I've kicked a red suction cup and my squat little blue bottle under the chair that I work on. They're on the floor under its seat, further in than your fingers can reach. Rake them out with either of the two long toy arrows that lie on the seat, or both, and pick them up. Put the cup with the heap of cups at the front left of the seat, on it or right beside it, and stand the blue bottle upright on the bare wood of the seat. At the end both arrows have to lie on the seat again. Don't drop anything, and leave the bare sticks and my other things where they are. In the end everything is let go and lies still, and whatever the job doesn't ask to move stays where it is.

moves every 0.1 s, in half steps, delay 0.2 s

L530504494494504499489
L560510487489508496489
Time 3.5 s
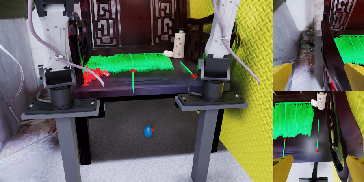C522 R559496474495586550600500509094 L423497458491553584599498512094

L576510485487510493494
L549496489495502497500
L548488485498500498488
L556488483496500497488
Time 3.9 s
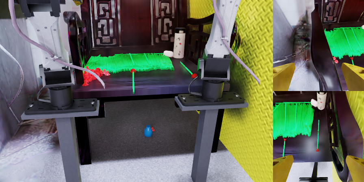C522 R559496474495586550600500509094 L435502457500562578600496503083

L571488480493504495494
L544482486
L537486487501494496489
L546498483499494496489
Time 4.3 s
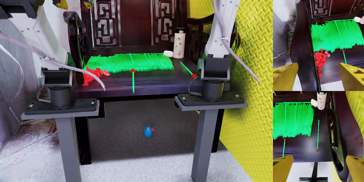C522 R559496474495586550600500509094 L447504453506567574600495496072

L559508479495496493494
L554522476497492493494
L546534473497490495494
L540546471495488497500
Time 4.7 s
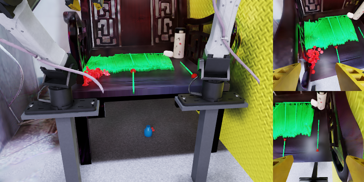C522 R559496474495586550600500509094 L458506450511570571599493491059

L532548472498486498495
L528554471501484496495
L526556471503484496500
L513532484505484495500
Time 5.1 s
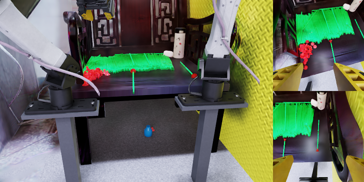C522 R559496474495586550600500509094 L467516444512574567599494489052

L515532487507482495495
L522538482507484495495
L530554473505486495500
L517536485507486493500
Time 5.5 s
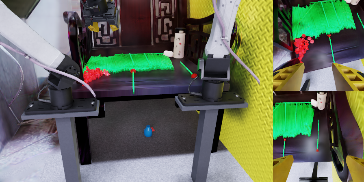C522 R559496474495586550600500509094 L472524439510574566599495491047

L519538487507484495495
L526544483507486495495
L534558474505488497500
L522540484505488495500
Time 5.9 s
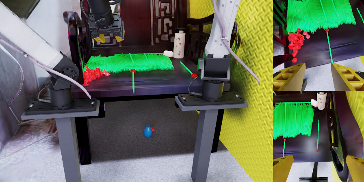C522 R559496474495586550600500509094 L477532434510574567600494492043

L521538486507486493494
L528544481507488493494
L534558474505490495500
L522542484505488497500
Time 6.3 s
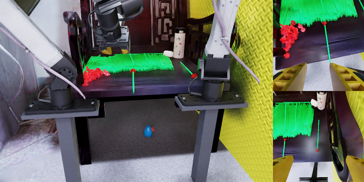C522 R559496474495586550600500509094 L482541429509574567600494493037

L522544484505488497500
L528546483505488497500
L529560477504490501500
L520544484504490499500
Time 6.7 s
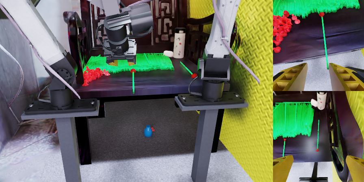C522 R559496474495586550600500509094 L487551425506575566600496496037

L515536489504490499500
L516532491504490499500
L514532491504492501500
L514526493502492498500
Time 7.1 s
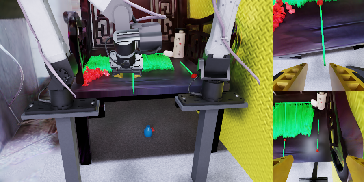C522 R559496474495586550600500509094 L490559422501575566600499499037

L515518495503494496500
L515514495503496496500
L515510495
L515510495503498496500
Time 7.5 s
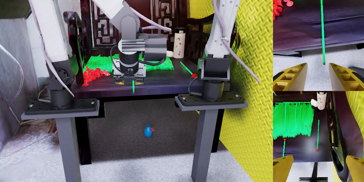C522 R559496474495586550600500509094 L491564420498576565600501502037

L515510495
L515510495500498498500
L515506497
L515500497
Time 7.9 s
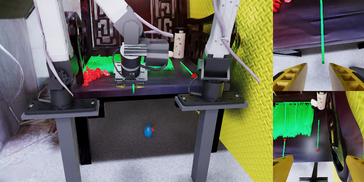C522 R559496474495586550600500509094 L492566420497576565600502502037

L517496497503498495500
L516494499503498495500
L516494499503498495500
L516492499503500495500
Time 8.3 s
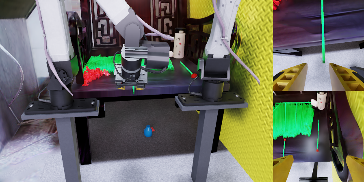C522 R559496474495586550600500509094 L492568419495576565600503503037

L512492500
L508494502
L504496503
L502498502
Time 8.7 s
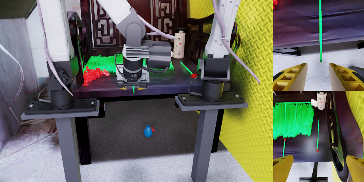C522 R559496474495586550600500509094 L494567419497576565600501503037

hold
hold
hold
hold
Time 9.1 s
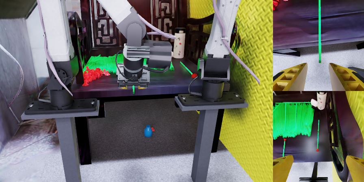C522 R559496474495586550600500509094 L494567419497575566600501503037

L501516516
L504532533500500498500
L492542541
L471546541499502514500
L469538531499504516500
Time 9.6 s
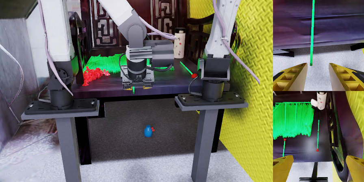C522 R559496474495586550600500509094 L498569423503575567600493505037

L473530521499504516500
L475522511497504514488
L476516506498502512488
L477512504498502510494
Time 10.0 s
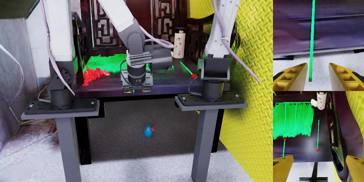C522 R559496474495586550600500509094 L498573427501574567600495504031

L477512504498500508500
L477512504498500508500
L477512504498500508500
L483508503499500506474
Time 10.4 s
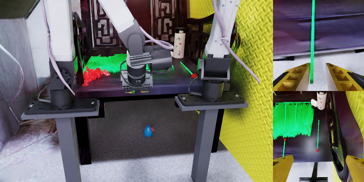C522 R559496474495586550600500509094 L497574427500574567600497503026

L492504500499500504474
L496502499498500502493
hold
hold
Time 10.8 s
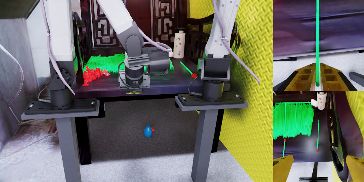C522 R559496474495586550600500509094 L495574427499574567600499503005

hold
L499482494
L500462488
L509422473
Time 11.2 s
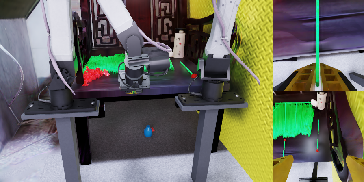C522 R559496474495586550600500509094 L494574427497575567600501503004

L531386465501500486496
L544406472503500476496
L542446486503496474496
L524478494503496484496
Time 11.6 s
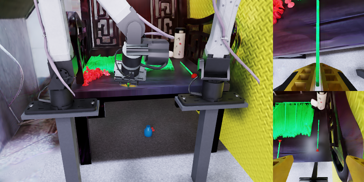C522 R559496474495586550600500509094 L492562423494575565600506502004

L517482495502498488496
L519482496502500490496
L519482496502500490496
L517484497502500490496
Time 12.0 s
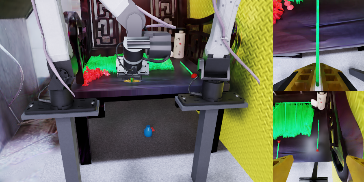C522 R559496474495587550600500509094 L493562423496575566600503503005

L511488498502500492496
L506492499
L504494501
hold
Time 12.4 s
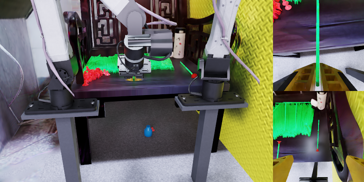C522 R559496474495587550600500509094 L495560422498575566600499503005

hold
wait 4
L510502471500506502496
L518504442500514502496
L525508424498516502496
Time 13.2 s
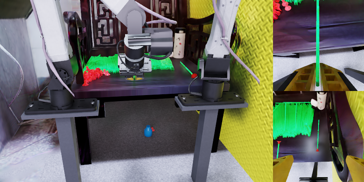C522 R559496474495587550600500509094 L495559421499575566600499502005

L517512444498508502496
L515516444498506502496
L515516434495510503496
L520518420495514505496
